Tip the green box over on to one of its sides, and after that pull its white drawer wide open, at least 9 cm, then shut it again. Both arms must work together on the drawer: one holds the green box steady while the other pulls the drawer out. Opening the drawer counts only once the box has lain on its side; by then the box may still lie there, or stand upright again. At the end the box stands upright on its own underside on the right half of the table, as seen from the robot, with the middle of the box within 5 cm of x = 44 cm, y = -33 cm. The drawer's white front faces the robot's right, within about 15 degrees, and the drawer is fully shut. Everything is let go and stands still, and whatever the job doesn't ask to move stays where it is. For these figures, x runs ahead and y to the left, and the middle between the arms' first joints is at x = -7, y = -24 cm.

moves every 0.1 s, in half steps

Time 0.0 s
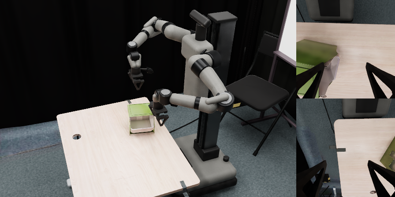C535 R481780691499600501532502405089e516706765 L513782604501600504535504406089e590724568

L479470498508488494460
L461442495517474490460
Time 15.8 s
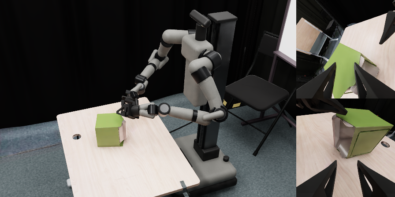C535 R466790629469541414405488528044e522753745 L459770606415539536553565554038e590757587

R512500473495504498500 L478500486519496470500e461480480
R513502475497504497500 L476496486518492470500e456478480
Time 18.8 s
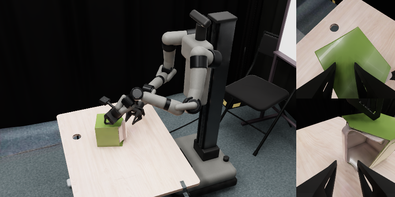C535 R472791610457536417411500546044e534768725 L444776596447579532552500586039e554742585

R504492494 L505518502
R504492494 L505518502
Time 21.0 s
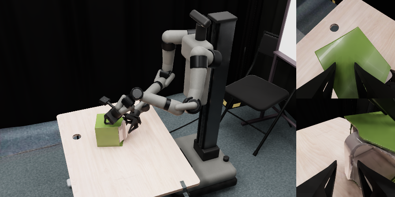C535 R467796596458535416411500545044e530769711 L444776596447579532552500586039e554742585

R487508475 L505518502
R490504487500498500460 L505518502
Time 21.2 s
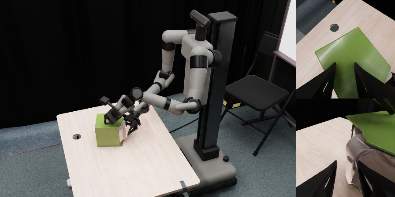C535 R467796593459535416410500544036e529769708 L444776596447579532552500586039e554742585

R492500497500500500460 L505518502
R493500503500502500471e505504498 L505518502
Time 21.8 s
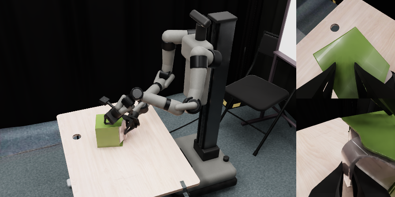C535 R466796593458535416410500544014e530769707 L444776596447579531551501586039e554742585

R521502502 L506518504
R527500501 L506518504
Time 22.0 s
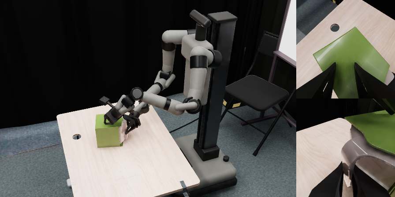C535 R467796593459534416410501544014e531769708 L444776596447579531551501586039e554742585

R529500500 L506518504
R529502500 L506518504
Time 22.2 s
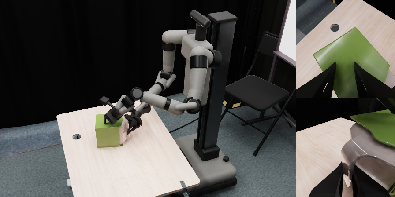C535 R470796594459534416410501544013e532770709 L444776596447579531551501586039e554742585

R530502500 L506518504
R533502501 L506518504
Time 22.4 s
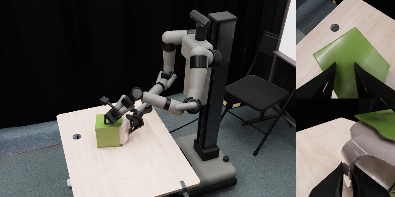C535 R471796594459534416410500544013e533770709 L444776596447579531551501586039e554742585

R533502501 L506518504
R530502500 L506518504
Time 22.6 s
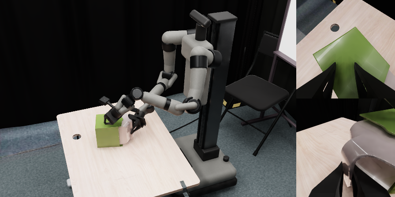C535 R475796594458534416410500545013e534770710 L444776596447579531551501586039e554742585

R530502500 L506518504
R531502501e529510502 L506518504
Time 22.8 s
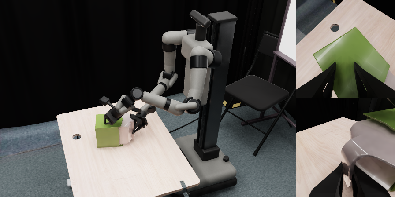C535 R477796594458534416411500545013e535771711 L444776596447579531551501586039e554742585

R531502501e531512501 L506518504
R522502499 L506518504
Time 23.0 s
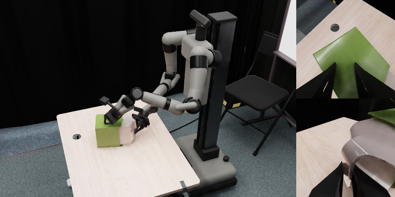C535 R480796594458534416411500545014e539772711 L444776596447579531551501586039e554742585

R519504498 L506518504
R522502499 L506518504
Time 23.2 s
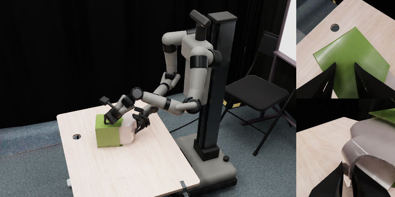C535 R480796594458534416411500545014e539772711 L444776596446579531551501586039e554742585

R524502500 L506518504
R523502498 L506518504
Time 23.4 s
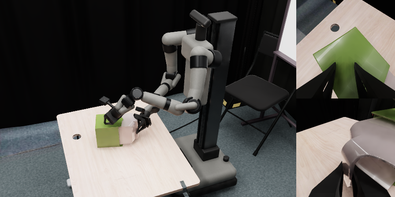C535 R482796594458534416411500545014e540772712 L444776596446579531551501586039e554742585

R522502499e525508498 L506518504
R522502499e529508496 L506518504
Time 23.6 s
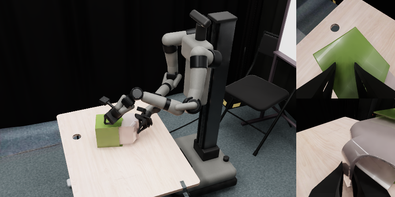C535 R484796595458534416411500545014e542773712 L444776596446579531551501586039e554742585

R519502498 L506518504
R516504497 L506518504
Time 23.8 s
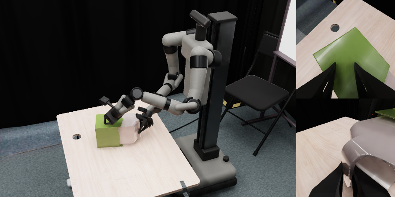C535 R485796595458534416411500545014e544773711 L444776596446579531551501586039e554742585

R516502497 L506518504
R519502498 L506518504
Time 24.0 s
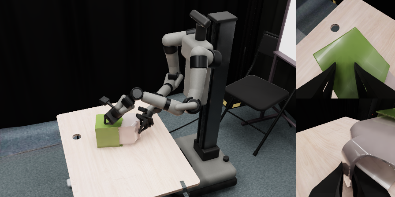C535 R485796595457534416411500545014e544774712 L444776596446579531551501586039e554742585

R521502497 L506518504
R521502497 L507518506
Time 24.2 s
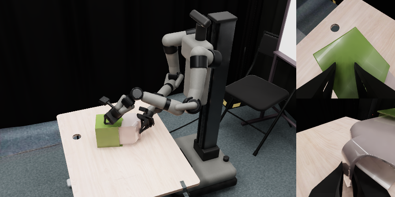C535 R486796595457534416411500545014e545774712 L444776596446578531552501586039e554742585

R516502497e522506495 L506518504
R517502499e524506496 L507518506
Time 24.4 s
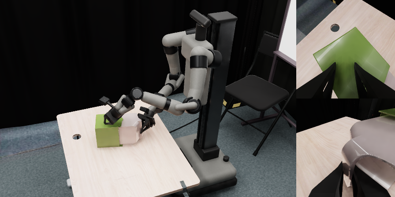C535 R488796595457534416411500545014e546774712 L444776596446578531552501586039e554742585

R516502497 L507518506
R516504497 L507518506
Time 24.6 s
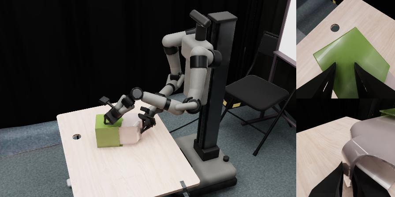C535 R488796595457534416411500545014e548774711 L444776596446578531552501586039e554742585

R517502499 L507518506
R519502498 L507518506
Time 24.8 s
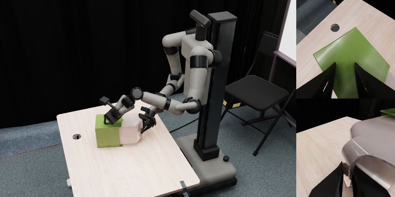C535 R489796595458534416411500545014e548774712 L444776596446578531551501586039e554742585

R516500497 L507518506
R512500497 L506516504
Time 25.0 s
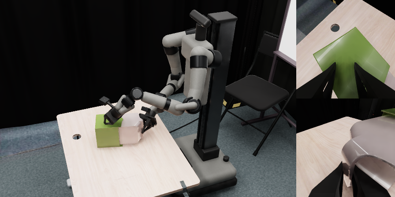C535 R489796595458534416411500545014e548775712 L444776596446578531551501586039e554742585

R510502498e512502497 L507516506
R510502498e512502497 L506516504
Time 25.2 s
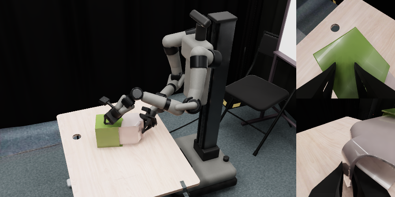C535 R490796595458534416411500545014e549775712 L444776596446578531551501586039e554742585

R508502499 L506516504
R505502498 L506516504
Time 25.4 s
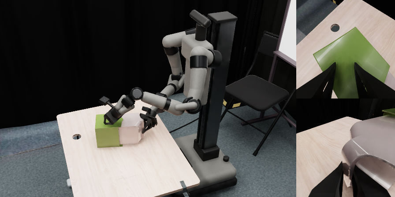C535 R490796595457534416411500545014e550775712 L444776596446578531551501586039e554742585

R505502498 L506516504
R505502498 L506516504
R504500498 L506516504
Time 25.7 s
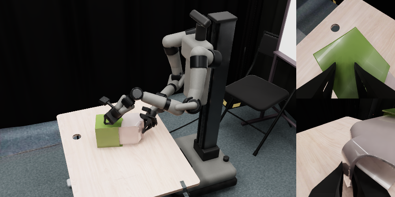C535 R490796595458534416411500545014e550775711 L444776596446578531551501586039e554742585

R492500497 L506516504
R481502497 L506516504
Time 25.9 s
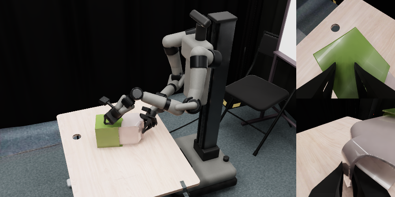C535 R490796595458534416411500545014e549775711 L444776596446578531551502586039e554742585

R472502497 L507516506
R471502498 L507516506
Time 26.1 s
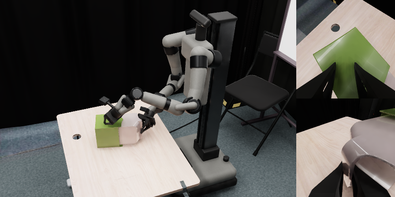C535 R487796594458534416411500545014e548775710 L444776595446578531551502586039e554742585

R471502498 L507516506
R469502499 L507516506
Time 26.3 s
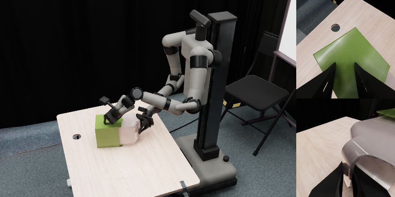C535 R485796594458535416410500545014e547774710 L444776595446578531551502586039e554742585

R469502499 L507516506
R469502499 L507516506
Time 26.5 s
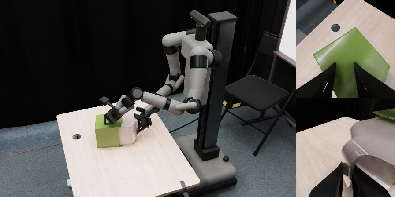C535 R482796594458535416410500544014e545774709 L444776595446579530551502586039e554742585

R469504499 L507516506
R469504499 L507516506
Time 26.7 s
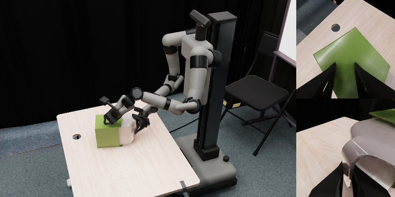C535 R480796594458535416410500544014e544774708 L444776595446579530551502586039e554742585

R470504500 L507516506
R470504500 L507516506
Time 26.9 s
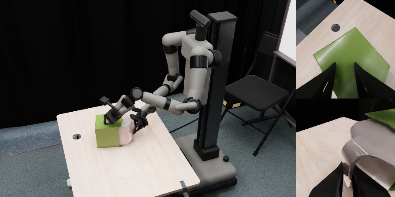C535 R477796594458535416410500544014e543774707 L444776595446579530551502586039e554742585

R470504500 L507516506
R468504501 L507516506
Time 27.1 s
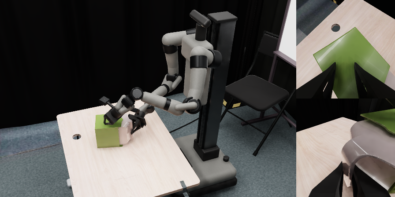C535 R474796593459535416410500544014e541773706 L444776595446579530551502586039e554742585

R468504501 L507516506
R468504501 L507516506
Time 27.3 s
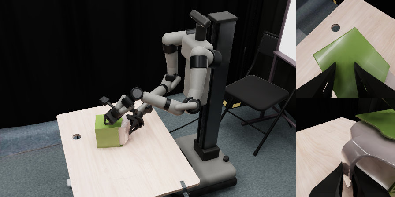C535 R471796593459535416410500544014e540773705 L444776595446579530551502586039e554742585

R468502501 L507516506
R468504501 L507516506
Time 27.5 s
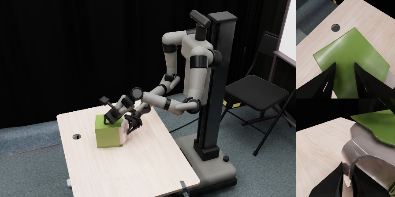C535 R469796593459535416410500544014e538772704 L444776595446579530551502586039e554742585

R466504502 L507516506
R466502502 L507516506
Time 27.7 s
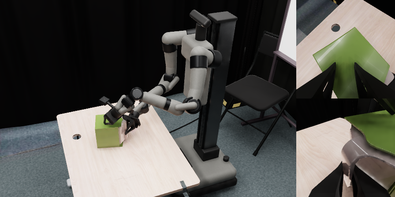C535 R466796593459535416410500544014e537772703 L444776595446579530551502586039e554742585

R477502503 L507504506
R488502503 L507494506
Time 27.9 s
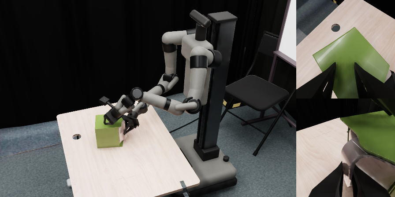C535 R465796593459535416410501544014e536772703 L444776595446579530551502586039e554742585

R492488506 L513466501
R491472509 L514440496
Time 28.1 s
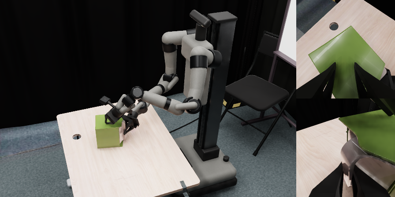C535 R465796593459535416410501544013e536772703 L445776596448580531551499586039e555742585

R483456525503498507490 L525426478
R472440536505492515490 L533418461
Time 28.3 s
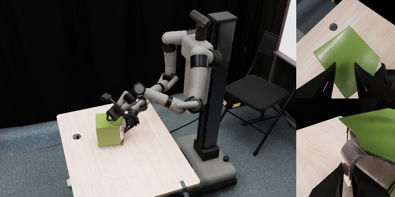C535 R465794595462538416409499541013e535771706 L449768595449579532552499586039e557739582

R464434551508486523490 L548428450
R461434561511484526490 L554442450
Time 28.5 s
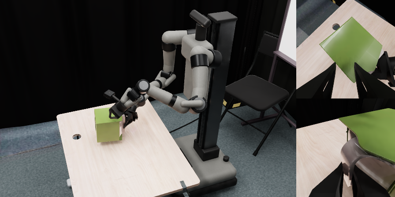C535 R464788599465538414406492534013e531769712 L454761590448579532551500586039e561736578

R456440568512484527490 L558448453
R457442567512482527490 L558454457
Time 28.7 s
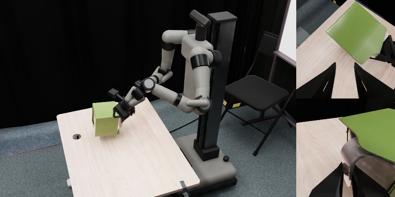C535 R461785606469541414405483527013e527767718 L459757585448579532551500586039e566734575

R469460540506490519490 L534470474
R481468511499500512490 L511488491
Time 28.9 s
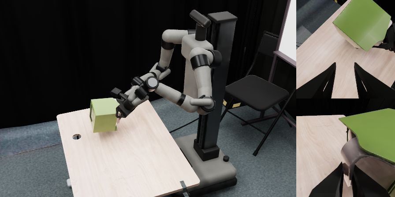C535 R458783610469542415405478523013e525765722 L462755582447580530551501586039e568733573

R490476498493502505490 L502496504
R492476497493502505490 L500492504
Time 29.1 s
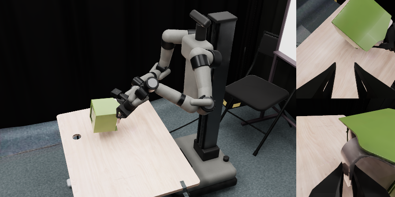C535 R459783610470542414405478523013e525765722 L462755582448580530551500586039e568733573

R490476498495502504490 L499490503
R488476499495502504490 L500490504
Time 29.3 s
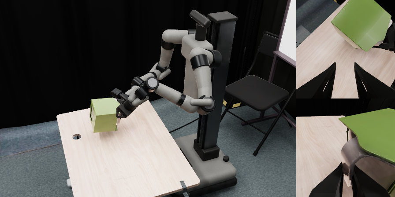C535 R459782610470542414405478523013e525765722 L462755583448580531551500586039e568733573

R490480498495502504490 L499490503
R491486500 L498492501
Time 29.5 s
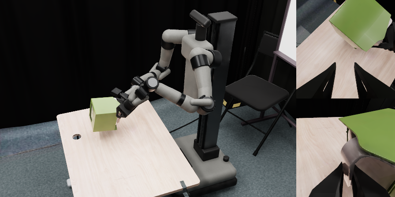C535 R458781609470540414405477523013e525765722 L462755583448580531551500586039e568733573

R494492501
R495496502
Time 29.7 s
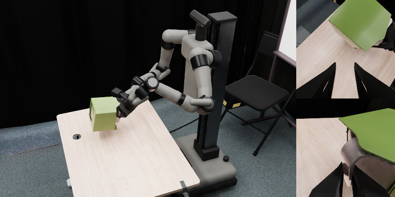C535 R458781609469540414405477523013e525765722 L462755583448580531551500586039e568733573

R496496502
hold
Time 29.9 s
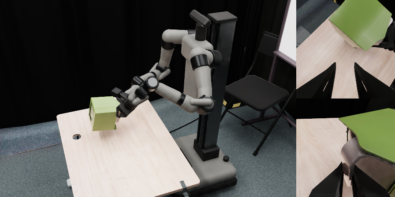C535 R458780609469539414406477524013e525765722 L462755583448580531551500586039e568733573

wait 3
R495500502502500504490e498498501
R485500505503500512490e491494504
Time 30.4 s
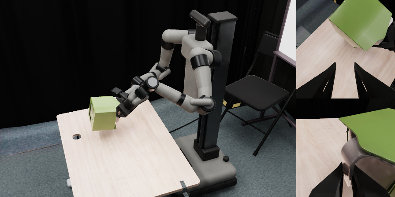C535 R457779609468539413406475524013e524764722 L462754583448580531551500586039e568733573

R466500508509500525490e484486507
R454506514515500539490e474480511
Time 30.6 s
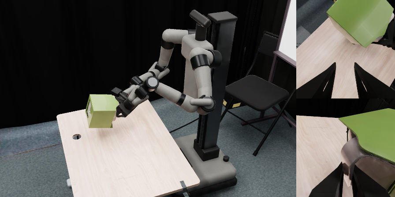C535 R453779610463537415410464523013e522763723 L462754583448580531551500586039e568733573

R448502516517496549490e470474516
R449498518521490556490e464468518
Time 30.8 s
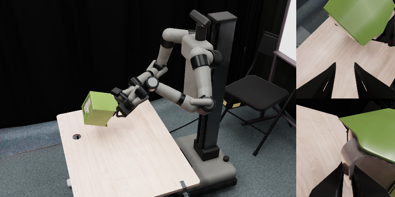C535 R448778612459535416417447519013e519760724 L462754583448580531551500586039e568733573

R449498523526486563490e461460520
R454500525528480568490e459454520
